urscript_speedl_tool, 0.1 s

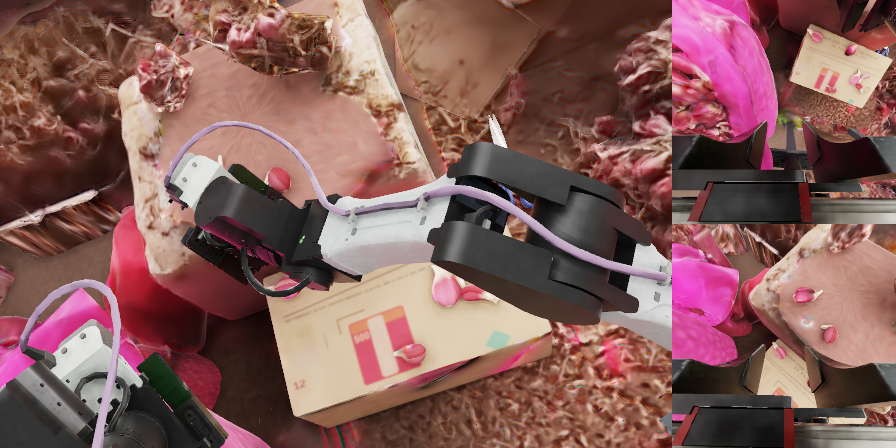R -373 737 345, -74 47 48, 54 1 84, 63. L -358 615 72, -31 85 43, 82 1 57, 57. Camera 1114, -28 87 40, 95 31 0

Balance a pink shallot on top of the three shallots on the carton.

speedl(in_tool([-0.287, 0.017, 0.097, 0.07, -0.02, -0.09]), a=5) # right
rq_move(68) # right
speedl(in_tool([0.000, 0.000, 0.000, -0.01, 0.02, 0.01]), a=5) # left
rq_move(85) # left
